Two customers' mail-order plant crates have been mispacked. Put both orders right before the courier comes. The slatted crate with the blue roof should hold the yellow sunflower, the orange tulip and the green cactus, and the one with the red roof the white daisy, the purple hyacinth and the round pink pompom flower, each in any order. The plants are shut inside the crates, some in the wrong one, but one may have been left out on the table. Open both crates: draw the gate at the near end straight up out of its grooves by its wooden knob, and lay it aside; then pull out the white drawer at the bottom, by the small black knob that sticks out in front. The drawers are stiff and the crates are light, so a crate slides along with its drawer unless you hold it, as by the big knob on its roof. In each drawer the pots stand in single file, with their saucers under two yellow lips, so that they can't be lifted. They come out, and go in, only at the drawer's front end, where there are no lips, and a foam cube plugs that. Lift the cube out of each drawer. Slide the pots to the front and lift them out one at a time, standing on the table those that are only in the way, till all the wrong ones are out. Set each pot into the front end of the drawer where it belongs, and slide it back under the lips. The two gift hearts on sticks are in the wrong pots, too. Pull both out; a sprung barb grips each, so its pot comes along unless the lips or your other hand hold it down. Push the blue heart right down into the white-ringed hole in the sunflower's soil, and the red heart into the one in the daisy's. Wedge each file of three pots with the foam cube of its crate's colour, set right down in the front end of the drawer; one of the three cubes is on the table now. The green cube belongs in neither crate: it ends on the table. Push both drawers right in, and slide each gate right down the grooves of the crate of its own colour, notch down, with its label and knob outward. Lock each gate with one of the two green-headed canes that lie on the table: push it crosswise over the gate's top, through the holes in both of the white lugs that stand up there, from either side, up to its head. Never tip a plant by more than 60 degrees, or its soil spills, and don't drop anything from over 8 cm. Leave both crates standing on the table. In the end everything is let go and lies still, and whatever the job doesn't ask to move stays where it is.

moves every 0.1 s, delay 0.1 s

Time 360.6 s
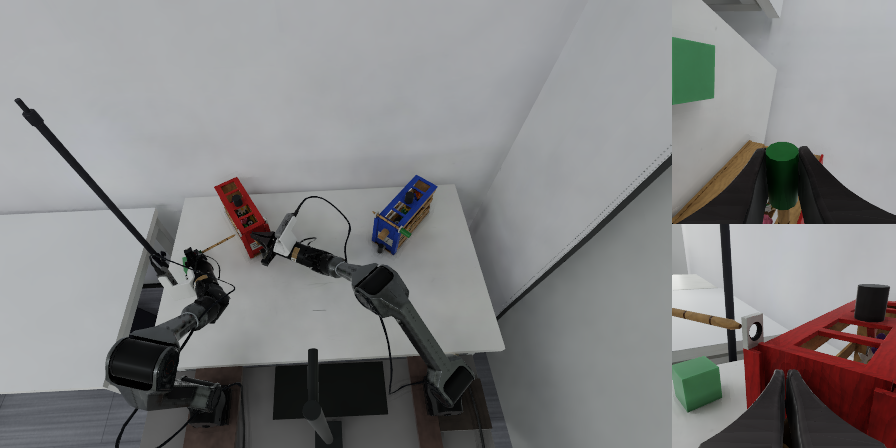C556 R428728393408495539539500592000 L393723373453535581480406529015

R502522501496501495500 L507500506
R502522501496501495500 L506500505500502500490
R502522501496501495500 L506500505
R502522501496501495500 L506500505500502500490
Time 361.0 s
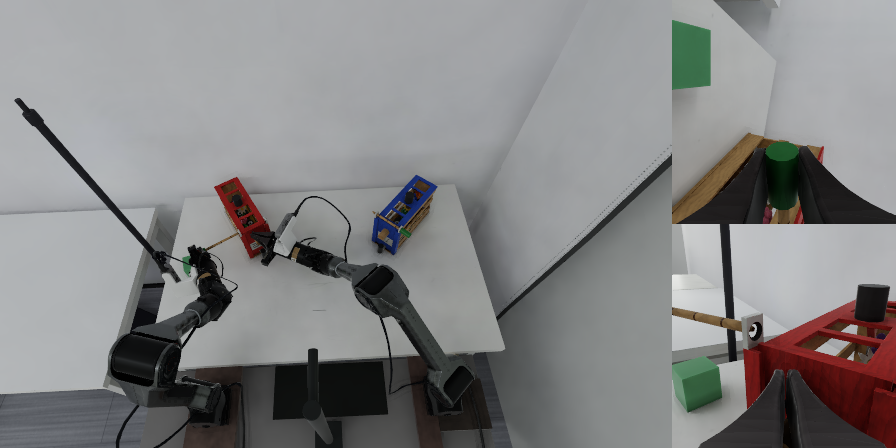C556 R428728393408495539539500592000 L395723375454535582480406529015

R502522501496501495500 L505500504
R502522501497501495500 L502500502
R502522501496501495500 L502499501
R502522501496501495500 L502499501
R502522501496501495500 L501499501
R502522501497501495500
R502522501496501495500
R502522501496501495500
R502522501496501495500 L506500504
R502522501496501495500 L510499506
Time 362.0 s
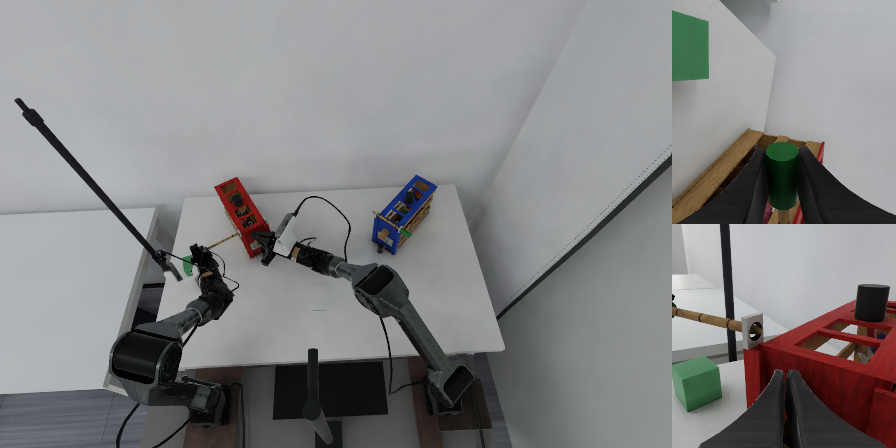C556 R428728393408495539539500592000 L397723376455535582481406529015

R502522500496501495500 L514499509
R502522500496501495500 L513500508
R502521500497501496500 L512500507
R502521501497501496500 L511499507
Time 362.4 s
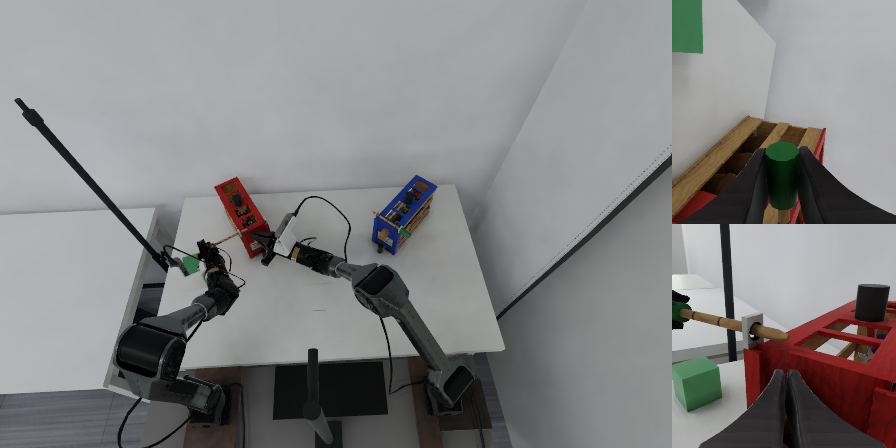C556 R428728393408495539539500592000 L401723379457535583481406530015

R502521500497501496500 L511499507
R502521501497501496500 L511499507
R502521500497501495500 L510498506
R502521500497501495500 L509498505
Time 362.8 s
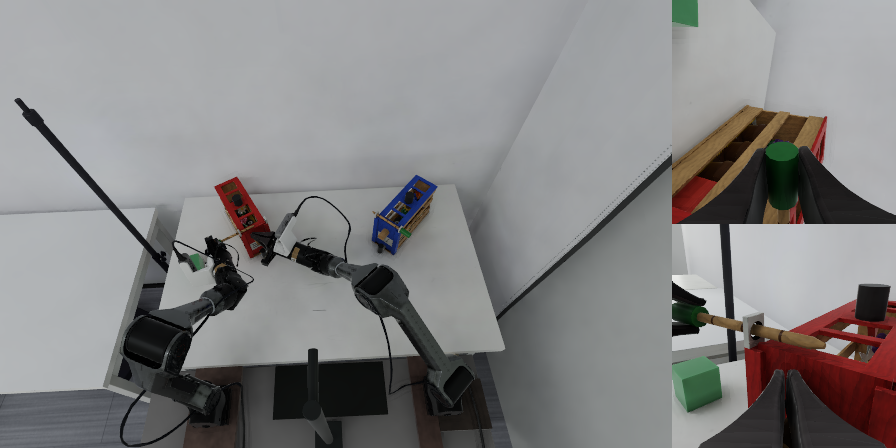C556 R428728393408495539539500592000 L406723382457535583481407530015

R502521500497501495500 L508498505
R502521500497501495500 L508498505
R502521500497501495500 L508498505
R502521500497501495500 L508498505
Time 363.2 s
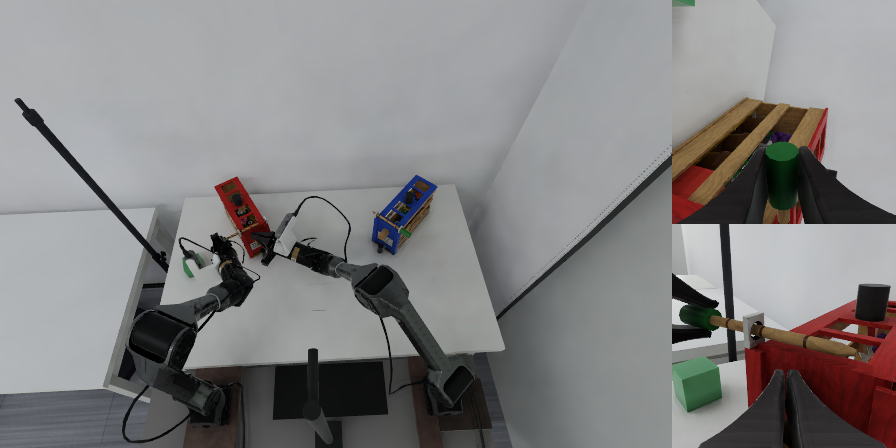C556 R428728393408495539539500592000 L409723384456535583481407530015

R502521500497501495500 L507498504
R502521500497501495500 L507498504
R502521500497501495500 L506498504
R502521500497501495500 L507498504
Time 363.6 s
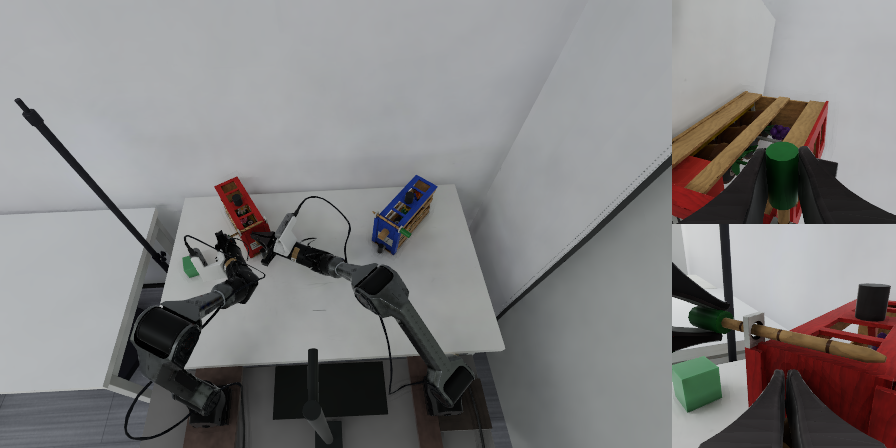C556 R428728393408495539539500592000 L412723386456535582481406530015

R502521500497501495500 L507498504
R502521500497501495500 L508498504
R502521500497501495500 L508498505
R502521500497501495500 L509498505500501500490
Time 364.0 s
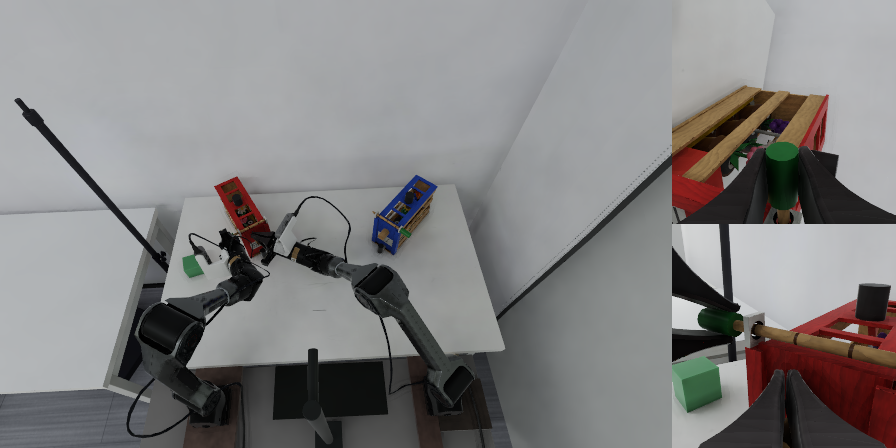C556 R428728393408495539539500592000 L414723387455535582481406530015

R502521500497501495500 L509498505
R502521500497501495500 L510498506
R502521500497501495500 L507498504
R502521500497501495500 L504498502
